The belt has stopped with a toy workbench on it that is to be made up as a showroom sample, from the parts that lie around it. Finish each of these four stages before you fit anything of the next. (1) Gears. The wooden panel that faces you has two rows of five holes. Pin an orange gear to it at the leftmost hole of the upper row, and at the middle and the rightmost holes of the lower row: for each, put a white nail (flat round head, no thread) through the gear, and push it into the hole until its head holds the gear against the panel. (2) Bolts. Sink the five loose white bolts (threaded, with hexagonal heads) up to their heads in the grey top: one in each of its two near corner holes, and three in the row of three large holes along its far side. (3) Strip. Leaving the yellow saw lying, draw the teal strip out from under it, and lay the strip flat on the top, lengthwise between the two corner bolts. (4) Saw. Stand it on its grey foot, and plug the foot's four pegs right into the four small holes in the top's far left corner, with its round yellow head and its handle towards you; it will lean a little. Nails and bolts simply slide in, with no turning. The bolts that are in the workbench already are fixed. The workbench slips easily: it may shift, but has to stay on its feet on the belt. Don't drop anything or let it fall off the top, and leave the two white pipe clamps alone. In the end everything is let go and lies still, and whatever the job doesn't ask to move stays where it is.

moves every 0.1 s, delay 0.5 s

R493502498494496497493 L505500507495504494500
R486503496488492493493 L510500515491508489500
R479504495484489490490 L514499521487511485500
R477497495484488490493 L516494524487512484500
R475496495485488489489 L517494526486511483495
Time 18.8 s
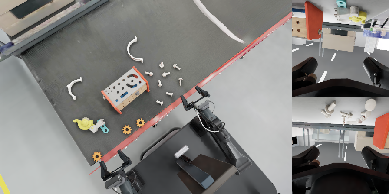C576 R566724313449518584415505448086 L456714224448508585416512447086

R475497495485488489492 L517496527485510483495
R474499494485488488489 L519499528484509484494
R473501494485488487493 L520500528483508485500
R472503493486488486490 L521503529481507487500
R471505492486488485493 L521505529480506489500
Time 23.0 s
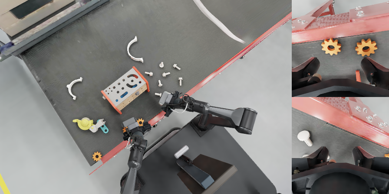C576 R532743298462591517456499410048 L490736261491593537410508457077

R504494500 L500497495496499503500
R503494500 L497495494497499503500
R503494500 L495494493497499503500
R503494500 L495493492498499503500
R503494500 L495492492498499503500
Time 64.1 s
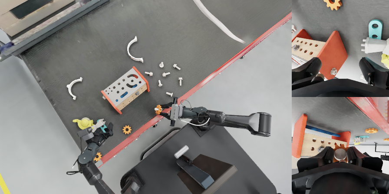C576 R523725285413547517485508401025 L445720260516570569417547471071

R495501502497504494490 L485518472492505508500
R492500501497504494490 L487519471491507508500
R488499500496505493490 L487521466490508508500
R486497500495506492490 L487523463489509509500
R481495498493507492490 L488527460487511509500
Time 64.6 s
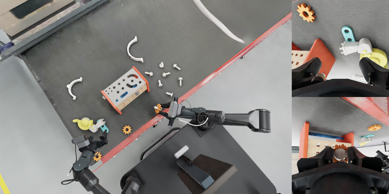C576 R522724286418553520473496404025 L436725248507577563409530473071

R476494497493507491490 L490529459486513508500
R478495497495506492490 L493527465488511506500
R473494496495507493490 L497529466487513505500
R470494496494507493490 L499531467487514504500
R471494496496506493490 L499529470488513503500
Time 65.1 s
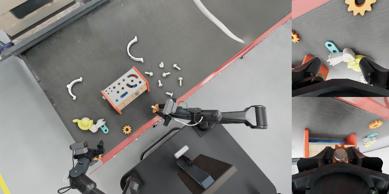C576 R518723285424562521462484409025 L430730237501584555403515480071

R474495498498504494490 L500526475490511502500
R478497500500503495490 L501523480492509501500
R481497501501502497490 L502521483493508500500
R485497502502501498490 L501519485493506499500
R488496503503500498490 L501518487494505499500
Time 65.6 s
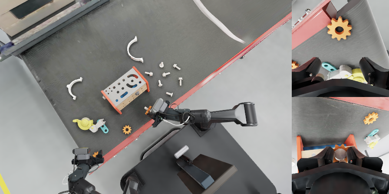C576 R507721281433572519448473419025 L427737225500590543400502497071

R490496504504500498490 L501517488494504499500
R492495505505500499490 L502516488494504499500
R493495505505500499490 L502516488494504499500
R493494505505499499490 L502516488495503498500
R493494506505499499490 L502515489495503498500
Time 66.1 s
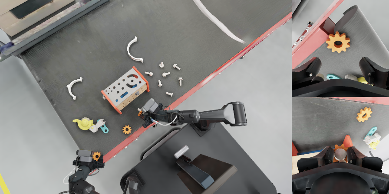C576 R498721279439577516441469425025 L428741220502593538400499509071

R496494506506498500490 L502514490495502498500
R499494507507498500490 L501513491496501498500
R501494507507497500490 L501512491496501498500
R501494508507497501490 L502512491496501498500
R501494508507497501490 L502512492496500498500
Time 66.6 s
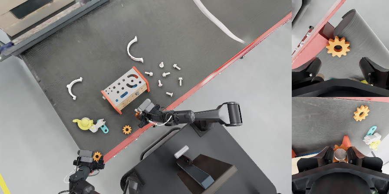C576 R494721278441579516438468428025 L428743218502594535401497514071

R501494508508497501490 L502512492496500498500
R501494507508497501490 L502512492496500498500
R501494507507497501490 L502511491496500498500
R501494508508497501490 L502511491496500498500
R501494508508497501490 L501511491496500498500
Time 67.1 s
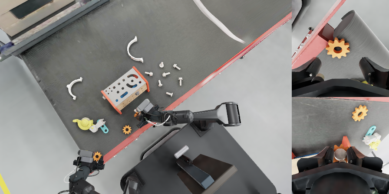C576 R493721277442580515437468429025 L428743218502594535401497515071

R501494508508497501490 L501511492496500498500
R501494508508497501490 L502511492496500498500
R501493509508497501490 L502511492496500498500
R501494508508496500490 L501511492497500498500
R501494508508496500490 L501511492497500498500
R501494508508496501490 L502511492496500498500
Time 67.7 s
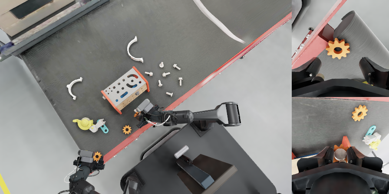C576 R493721277442580515437467430025 L428743218502594535401497515071

R501493508508497501490 L502511492496500497500
R501493508508497501490 L502510492497500497500
R501494508508497501490 L501510492497500498500
R488495508505500500490 L502511492496500498500
R477496507503502499490 L502511493496500497500
R472496506502503498490 L502511493497500497500
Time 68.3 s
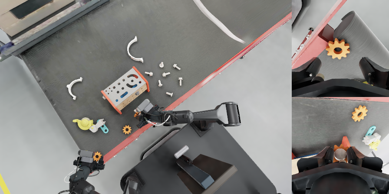C576 R493721277442580515437467429025 L428743218502594534401497515071

R476496505502502498490 L502510492497500498500
R485495506503501499490 L502510492496500498500
R490494511504500500490 L502510493497500497500
R493493515505499500490 L502510493497500497500
R493492517506499501490 L502510493497500498500
R495492517507498501490 L502510493496500497500
R495491516507498501490 L502510493496500497500
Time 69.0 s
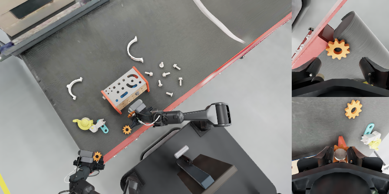C576 R484723276445582513433466434025 L427743218502594534401497515071

R495490516507498501490 L502510493497500498500
R495490516507498501490 L501510492497500498500
R497490515507498501490 L501510492497500497500
R500489513507498501490 L502510493497500497500
R502488511508497501490 L502510493497500497500
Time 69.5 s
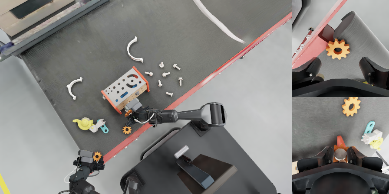C576 R480725277446584512431465437025 L427743218502594534401497515071

R503488510508497501490 L502510493497500497500
R503488510508497502490 L502510493497500497500
R503487510508497502490 L502510493497500497500
R503488510507497502490 L502509494497500498500
R503488510507497502490 L502506495
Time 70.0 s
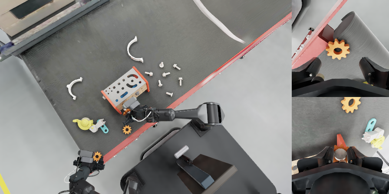C576 R477725279447584512430465438025 L427743218502594534401497515071

R503487510508497502490 L501504497
R503487510508497502490 L500503498
R503488510508497502490 L500502498
R503488510508497502490 L500502498
R503488510508497502490 L500502499
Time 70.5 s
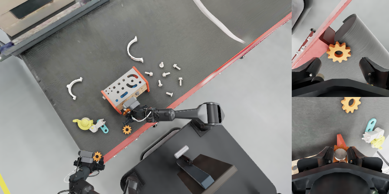C576 R477725279447584512430465438025 L428745217504594533401499515071

R503487510508497502490 L500502498
R503487510508497502490 L500502498
R502489509507497501490 L501502499
R503489508506498501490 L500502499
R503488508506498502490 L500502498
R503488508506498502490 L500502498
R503489508506498502490 L500502498
R502489508506498502490 L500502499
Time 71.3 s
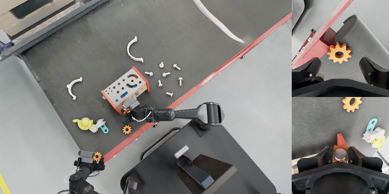C576 R477725280447584513430466437025 L428745216504594533401499515071

R502488508505498502490 L500502498
R503488508505498502490 L500502498
R503488508506498502490 L500502499
R502489507505498502490 L500502499
R502489507505498502490 L500502498
R503488508505498502490 L500502498
R503486508505498502490 L500502498
R503487508505498502490 L500502499
R503487508505498502490 L500502499
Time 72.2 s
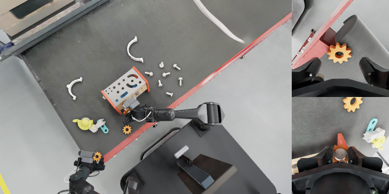C576 R477725280447584513431466436025 L428745216504594533401499515071

R503487508505499502490 L500502499
R503487508505499502490 L501502499
R503487507505499502490 L500502499
R503487507505499502490
R503487507505499502490
R503487507505499502490
R503487507505498502490
R502489506504499501490
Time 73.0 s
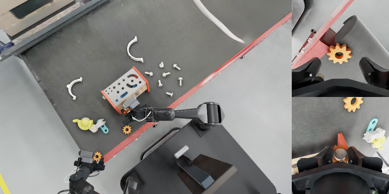C576 R477725280447584513431467436025 L428746216504595532401499515071

R502491506504499501490
R502491506504499501490
R501491505504499501490
R501492505504499501490
R501491505504499501490
R501492505504499501490
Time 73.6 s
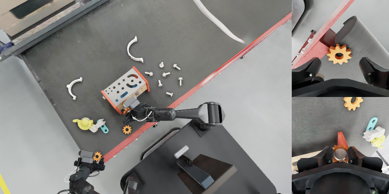C576 R477724281447583514431467436025 L428746216504595532401499515071

R501492505503499501490
R501492505503499502490
R501492505503499502490
R501492505503499501490
R501492505504499501490
R501492504504499501490
R501492504503499502490
R501492504503499502490
R501493504503499501490
R501493504503499501490
R501493504503499502490
R501493504503499502490
R501494503503499501490
R501494503503499501490
R501494503503499502490
R501493503503499502490
R501493503503498501490
R501493503503498502490
R501493503504498502490
R500493503503498502490
R500493503503499502490
R500492503503499502490
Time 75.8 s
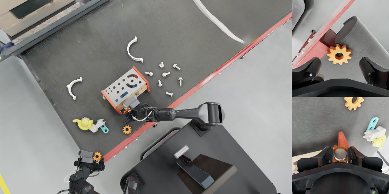C576 R478724281447583515431467436025 L428746216504595532401499515071

R500492503503499502490
R500493504503498502490
R500492504503498502490
R500493503504498502490
R500492503503499502490
R500491504503499502490
R500490505503499502490
R500490504503499502490
R500491504503498502490
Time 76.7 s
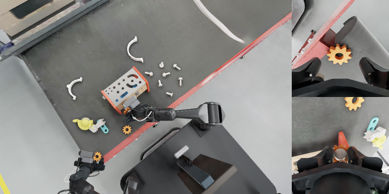C576 R478724281447584515431468435025 L428746216504595532401499515071

R500491504503498502490
R500491504503499502490
R500491505503499502490
R500491505503499502490
R500491505503499502490
R500491505503499502490
R500491505503499502490
R500492504503499502490
R500494503503499501490
R500497502
R500498501
hold
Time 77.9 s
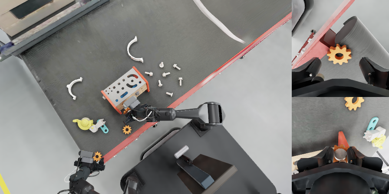C576 R478724281447583515431467435025 L428746216504595532401499515071

hold
hold
R498500503
R497502505
R496504506
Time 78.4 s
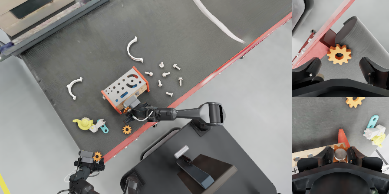C576 R478722282446582516432468434025 L428746216504595532401499515071

R495506507
R494508506
R493509506
R494509504
R495507502
R496506500
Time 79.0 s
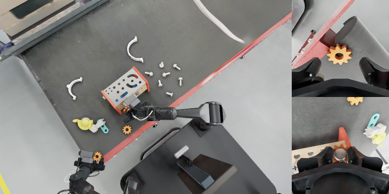C576 R477722283445582517432469433025 L428746216504595532401499515071

R497505499
R497505499
R497505499
R497505499
R497505499
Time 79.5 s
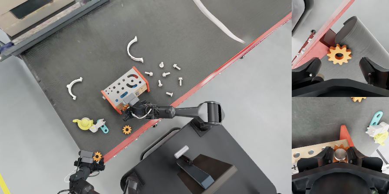C576 R476723286445582517432469433025 L428746216504595532401499515071

R497505499
R498503500
hold
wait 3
R499502501
R498503503
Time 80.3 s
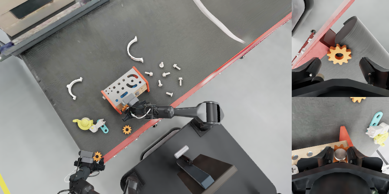C576 R476724285446582517432469433025 L428746216504595532401499515071

R499504504
R500505505
R500506505
R501507506
R500506505499503498490
R499504505497505496490
R498502503495507494490
R499501502494508492490
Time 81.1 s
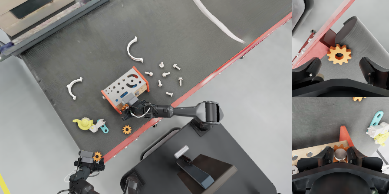C576 R475725286445582516432468433025 L428746216504595532401499515071

R500500501494509491490
R500500500494509491490
R502500499495507494490
R504501499497504496490
R505501498498502498490
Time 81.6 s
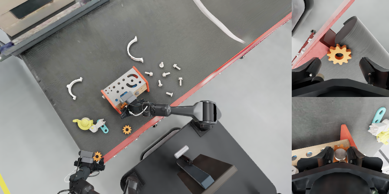C576 R473725288448584516429468437025 L428746216504595532401499515071

R505501498
R505501499
R505501499
R505501499
R505501499
